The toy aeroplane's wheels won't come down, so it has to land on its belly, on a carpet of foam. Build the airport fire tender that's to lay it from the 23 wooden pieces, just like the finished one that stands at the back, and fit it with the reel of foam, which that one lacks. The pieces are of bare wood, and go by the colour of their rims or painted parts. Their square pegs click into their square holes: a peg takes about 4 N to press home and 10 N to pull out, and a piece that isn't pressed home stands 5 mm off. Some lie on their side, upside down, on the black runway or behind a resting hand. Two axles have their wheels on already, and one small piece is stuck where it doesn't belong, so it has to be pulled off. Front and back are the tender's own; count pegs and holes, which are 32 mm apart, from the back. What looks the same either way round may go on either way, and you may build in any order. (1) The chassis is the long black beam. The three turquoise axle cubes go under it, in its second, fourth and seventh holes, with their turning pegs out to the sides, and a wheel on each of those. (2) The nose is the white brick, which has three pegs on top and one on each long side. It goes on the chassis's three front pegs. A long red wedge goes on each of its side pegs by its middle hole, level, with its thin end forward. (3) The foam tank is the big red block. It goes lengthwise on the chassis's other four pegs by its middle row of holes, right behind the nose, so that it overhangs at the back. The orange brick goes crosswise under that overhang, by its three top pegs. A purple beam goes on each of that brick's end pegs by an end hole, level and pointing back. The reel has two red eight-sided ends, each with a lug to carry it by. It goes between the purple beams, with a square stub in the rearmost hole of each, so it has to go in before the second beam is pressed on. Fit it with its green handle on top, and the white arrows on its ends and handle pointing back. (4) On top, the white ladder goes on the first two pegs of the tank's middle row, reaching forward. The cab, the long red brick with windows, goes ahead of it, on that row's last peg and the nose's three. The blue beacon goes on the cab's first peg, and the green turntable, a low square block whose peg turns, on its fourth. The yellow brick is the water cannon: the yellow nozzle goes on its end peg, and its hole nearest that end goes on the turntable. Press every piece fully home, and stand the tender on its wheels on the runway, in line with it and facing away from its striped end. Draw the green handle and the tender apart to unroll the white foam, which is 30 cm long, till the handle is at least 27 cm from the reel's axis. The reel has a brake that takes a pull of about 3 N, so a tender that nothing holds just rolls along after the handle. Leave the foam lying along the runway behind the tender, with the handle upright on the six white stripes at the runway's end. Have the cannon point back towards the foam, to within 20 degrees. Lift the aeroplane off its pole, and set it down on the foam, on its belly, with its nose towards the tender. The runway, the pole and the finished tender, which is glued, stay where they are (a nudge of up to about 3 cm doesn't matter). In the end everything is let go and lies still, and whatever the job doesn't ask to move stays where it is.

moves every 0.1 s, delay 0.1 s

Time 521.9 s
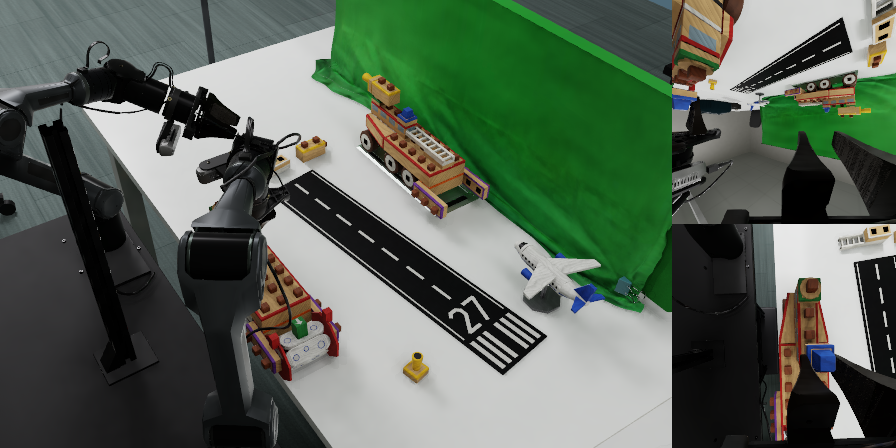C542 R456710477482594529584499555031 L449694531591542498503500600037

hold
hold
hold
R503500498
R506500497
R506499497
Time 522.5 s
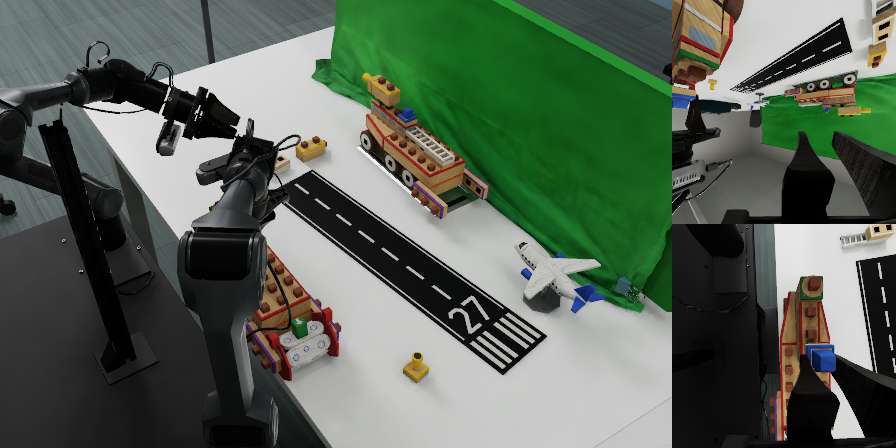C542 R456711476482594528583499555031 L449694531591542498503500600037

R503501498
R499503499
R498504499
R497503500500500500490
R497503500
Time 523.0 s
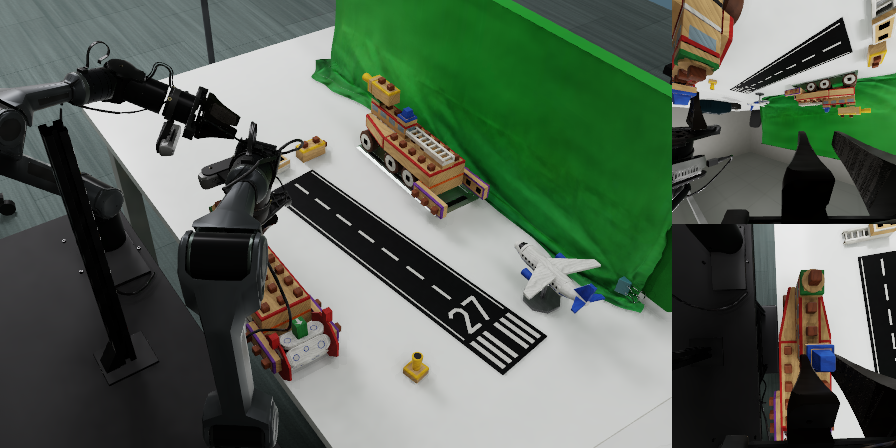C542 R457712476482594528583500555031 L449694531591542498503500600037

R498501500
hold
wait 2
R500502500
R500503500
R500504500
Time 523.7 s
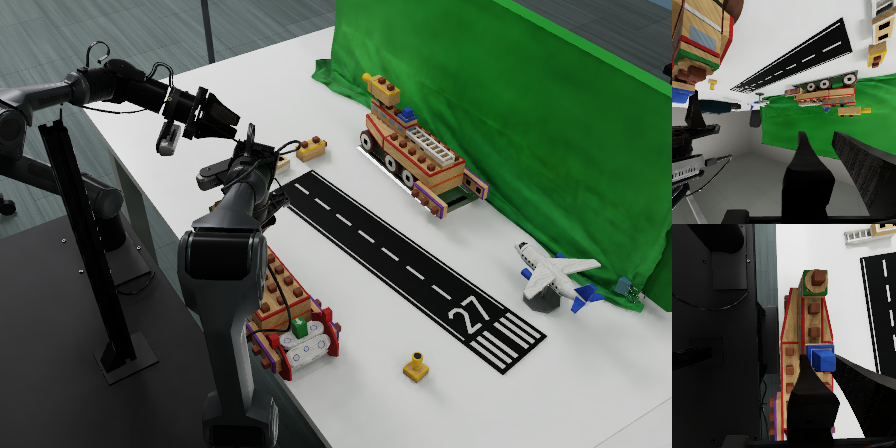C542 R456713476482594528583499556031 L449694531591542498503500600037

R500504500
R500504500
R500504499
R500504499
R500504499
R500504499
R500504499
R500504499
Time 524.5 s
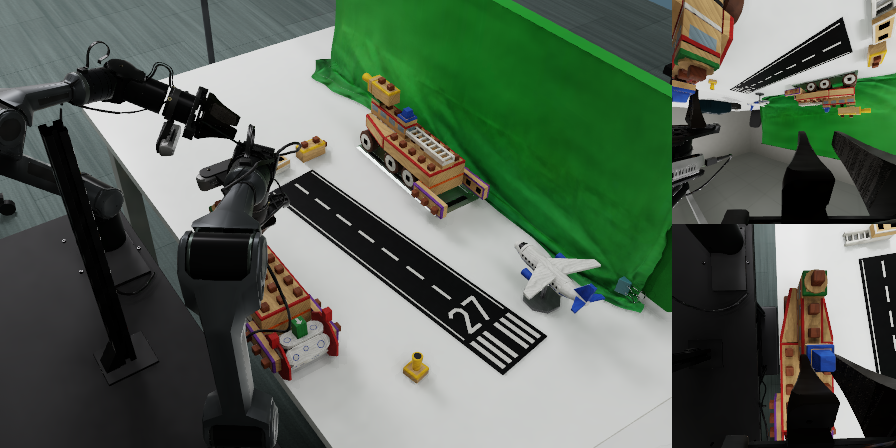C542 R456713476482594529583499555031 L449694531591542498503500600037

R501504498
R501504498
R500504497
R500504497
R500503497
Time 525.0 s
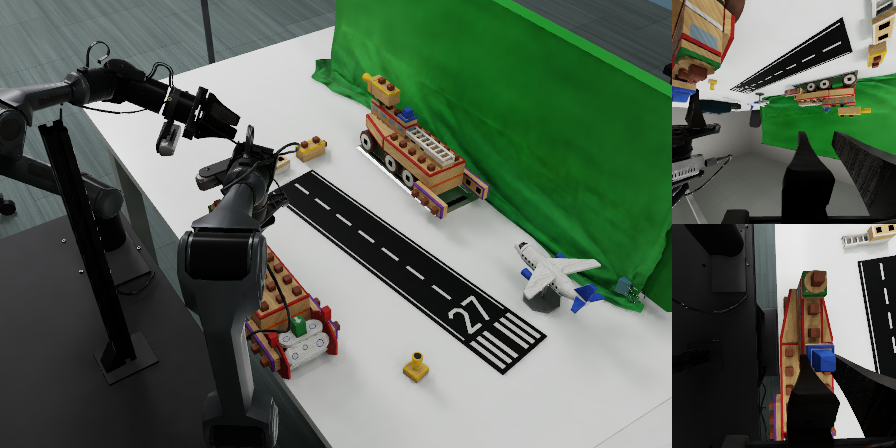C542 R456713477482594530583499555031 L449694531591542498503500600037

R500503497
R500503497
R500503497
R500503498
R500502498
R500502499
R500502499
R500502499
R500502499
R500502499
R500502499
R500502499
R500502499
R500502499
R502496499
R504491498
R505488498
R506485499500501499490
R503487503
R499489506503500500490
R497490508504499501490
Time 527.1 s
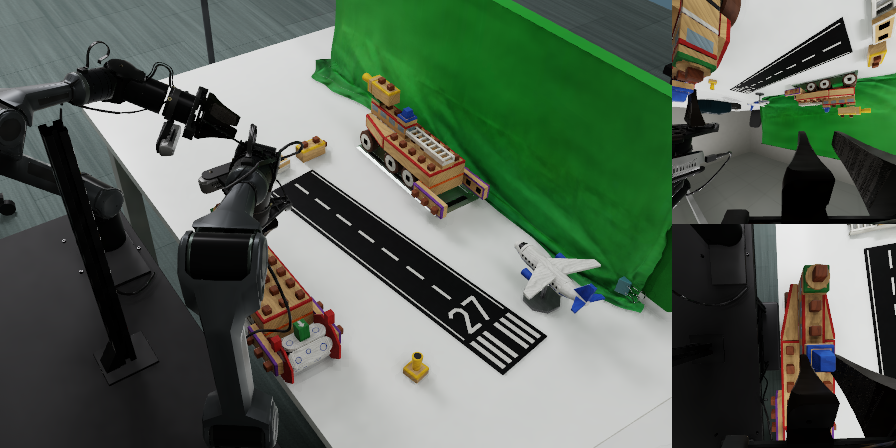C542 R457714474483595525583501555031 L449694531591542498503500600037

R496491509505499501490
R495491509505499501490
R496490508505499501490
R496490508505499501490
R496489508505499501490
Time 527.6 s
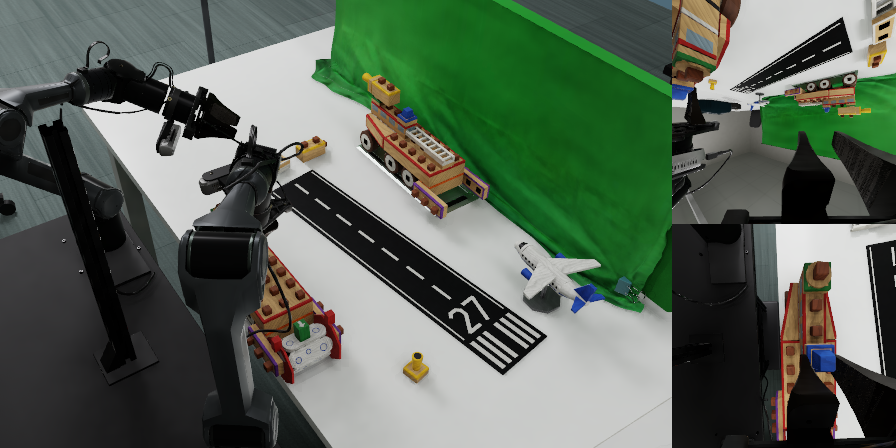C542 R457715474483595524583501555031 L449694531591542498503500600037

R496489508505499501490
R496489508505499501490
R496489507505499501490
R496490507504500501490
R497490506504500501490
R498491505503500501490
R499492505
R499494503
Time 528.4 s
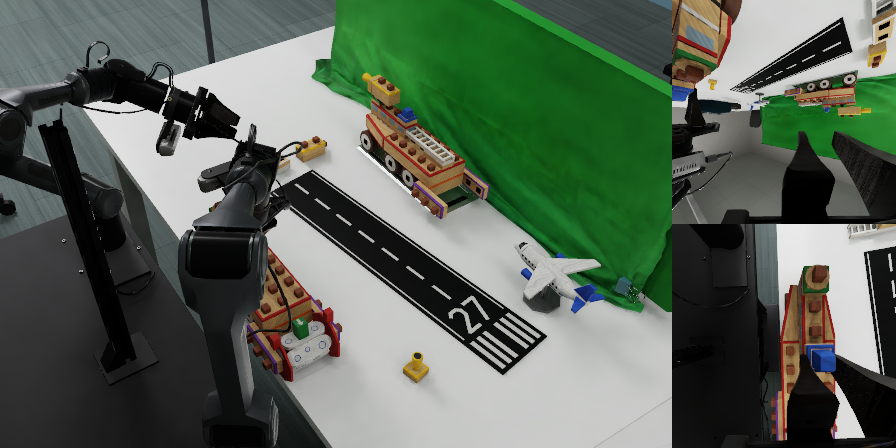C542 R456713475481595526583501556031 L449694531591542498503500600037

R501497501
R504499500
R504499500
R503499500
R502499500
R502499500
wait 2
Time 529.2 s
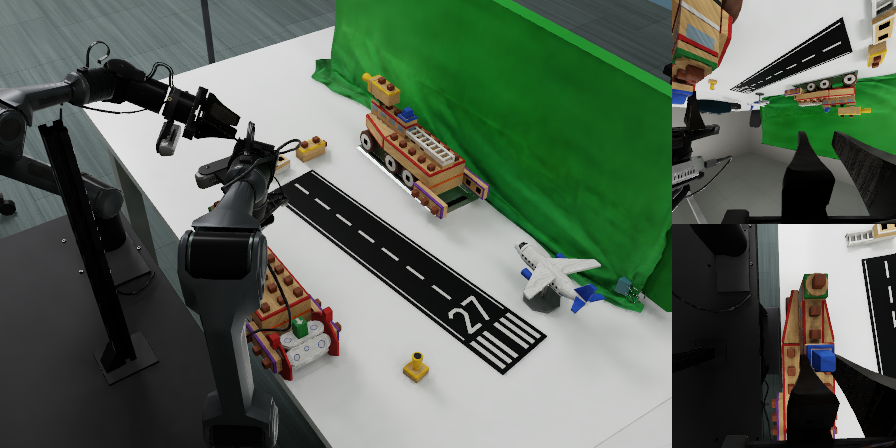C542 R456712476481594527583501556031 L449694531591542498503500600037

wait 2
R506498498500501498490
R511494498500502497490
R507497498
R501502499500501500490
R497506499
R496507499
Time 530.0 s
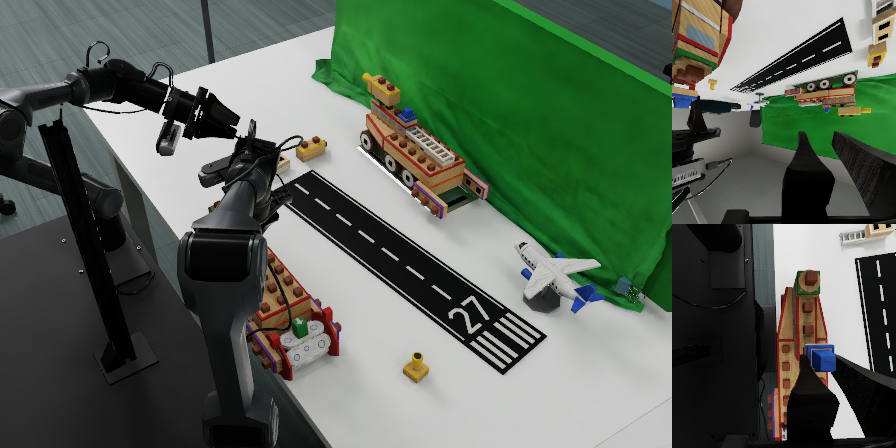C542 R458711475483595528583498556031 L449694531591542498503500600037

R495508500
R495507500
R496506500
R496505500
R497505500
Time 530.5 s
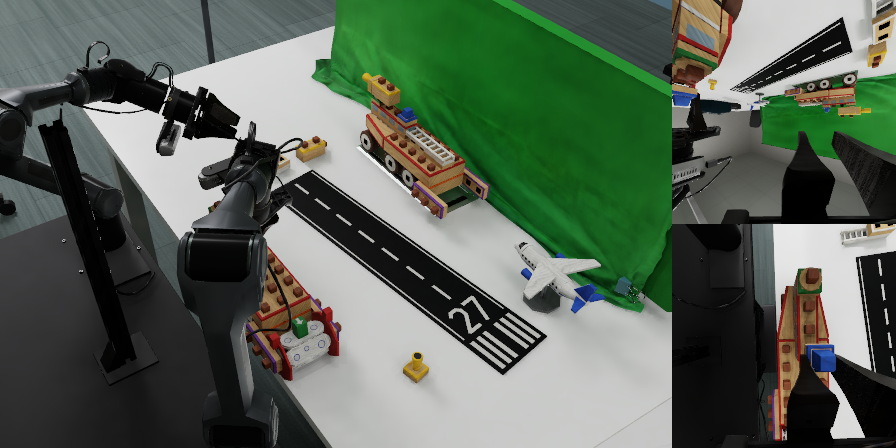C542 R458712475484595528583498556031 L449694531591542498503500600037

R497504500
R498504500
R498503500
R498502500
hold
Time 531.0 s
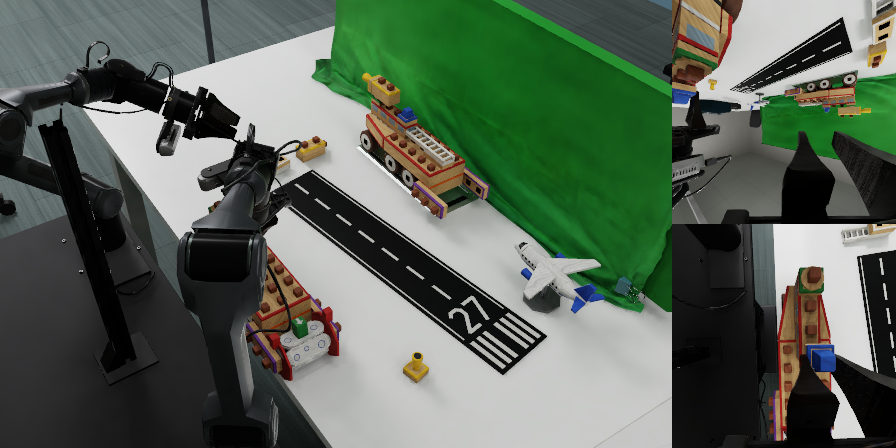C542 R457713475483595528583498555031 L449694531591542498503500600037

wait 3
R503496500
R506492500
R503494500
R500498500499499501490
R498501500
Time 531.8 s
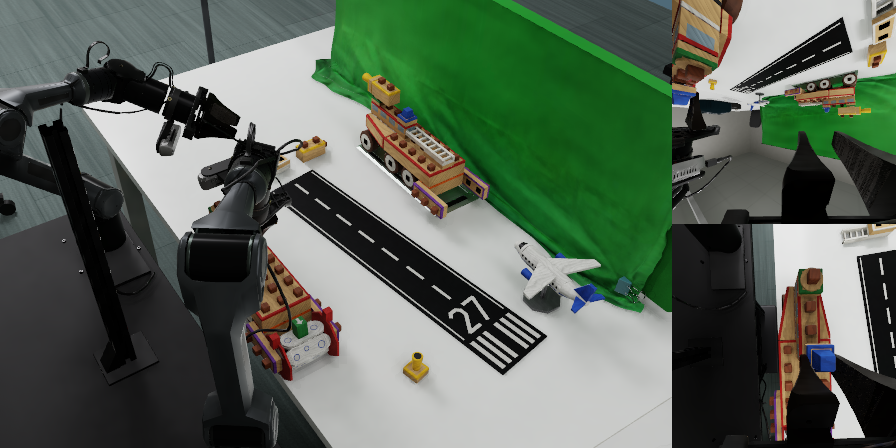C542 R457712475483594528584499555031 L449694531591542498503500600037

R497502500
R498503500499498500490
R498503500
R499503500
R500503500
R500502500
R500502500
R500502500
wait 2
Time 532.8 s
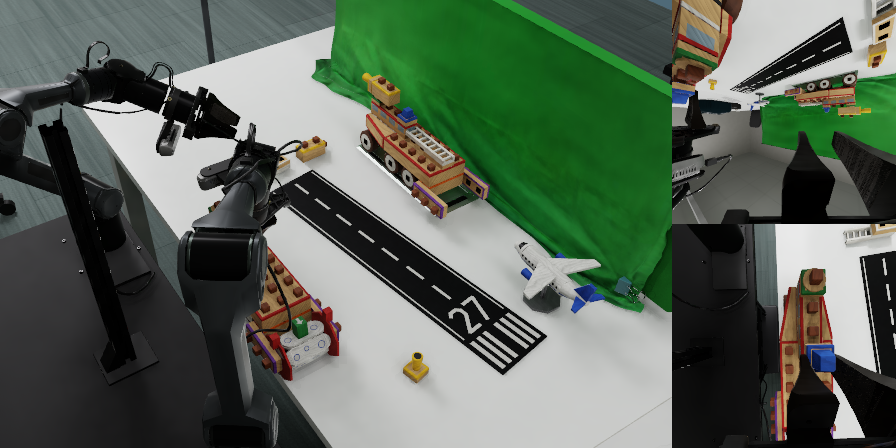C542 R457713475482594527583500555031 L449694531591542498503500600037

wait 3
R503495500501501500490
R506490500
R503493499
R500496500
R498499500
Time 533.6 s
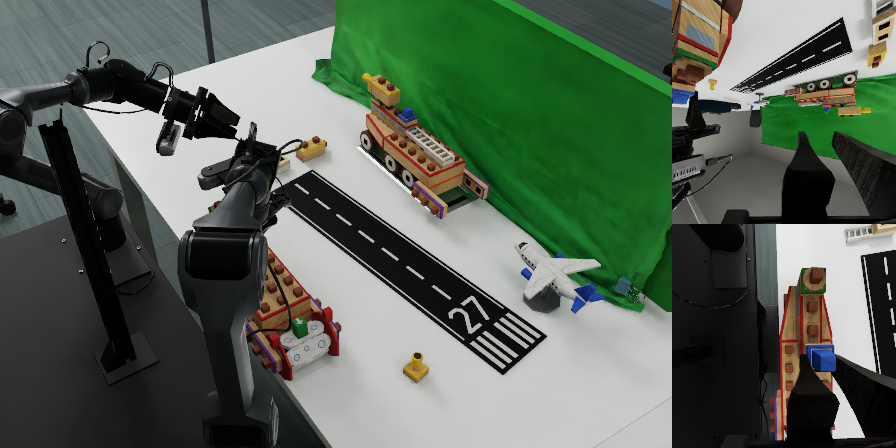C542 R457713475482595527583500556031 L449694531591542498503500600037

R497500500
R498501501501500500490
hold
hold
hold
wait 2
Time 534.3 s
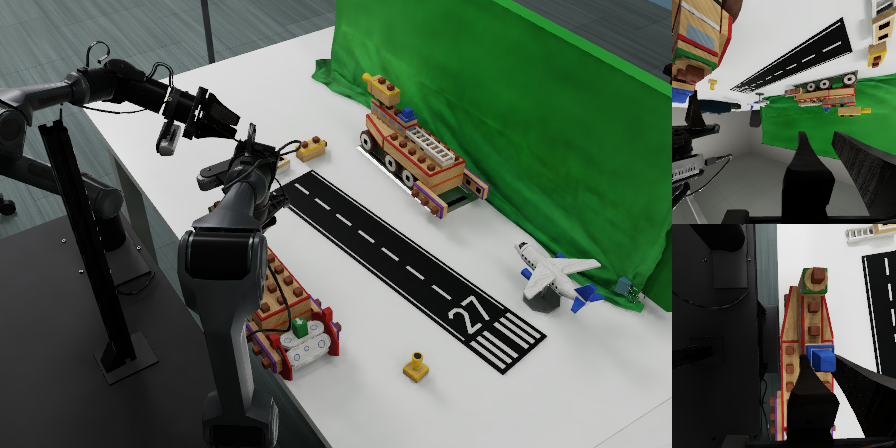C542 R457713475482595527583500556031 L449694531591542498503500600037

hold
hold
R500501499
R499502499
R499502500
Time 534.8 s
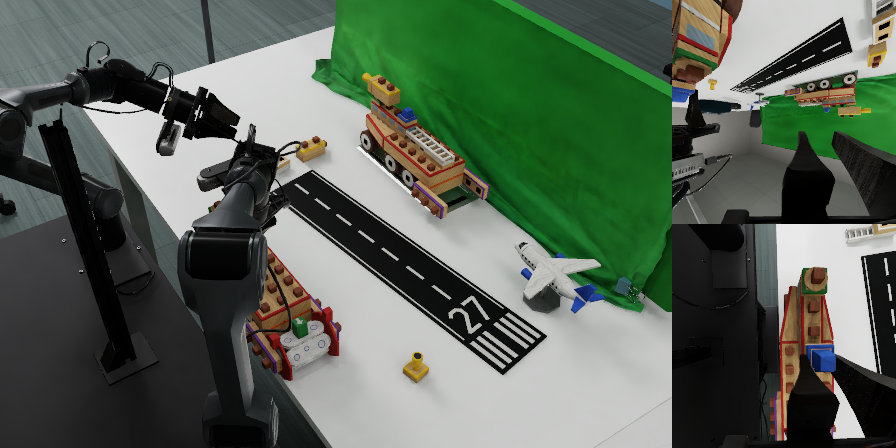C542 R456714475482595527583500556031 L449694531591542498503500600037

R500502500
hold
R500501500
hold
hold
